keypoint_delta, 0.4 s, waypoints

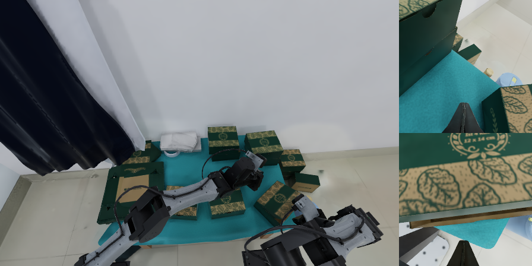R 330 751 181, -29 87 41, 83 2 55, 0. L 234 736 363, 77 49 41, 59 -29 -76, 0. Camera 833, -2 78 62, 100 3 0

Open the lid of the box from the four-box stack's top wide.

R489532505503505491503505492 L500502501500502498500502498
